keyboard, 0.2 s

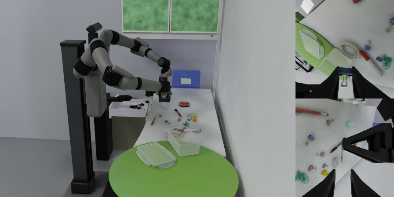R 103 618 1717, 7 57 82, 5 -82 57, 21. L 91 651 1782, -6 81 -58, 65 47 60, 18. Camera 815, 0 34 94, 100 0 0

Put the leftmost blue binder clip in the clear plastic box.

R> x1 L> x18
